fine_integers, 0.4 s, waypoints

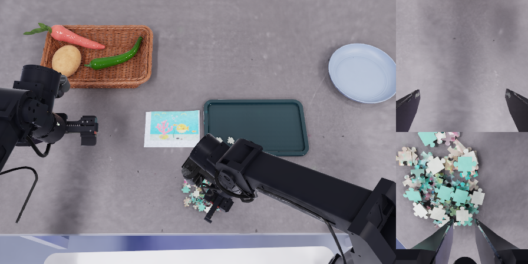R 206 -80 33, 4 4 -100, 83 -56 1, 22. L 312 264 139, 24 0 -97, -1 -100 0, 87. Camera -4 -3 848, 41 -2 -91, -3 -100 1
20602,-8012,3342,-27581,-14636,-857,2184,31174,26417,13877,-31192,176,-3723,8678

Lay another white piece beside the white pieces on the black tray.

20817,-7765,1908,-27582,-14616,-883,2158,31175,26410,13889,-31181,176,-3726,8780
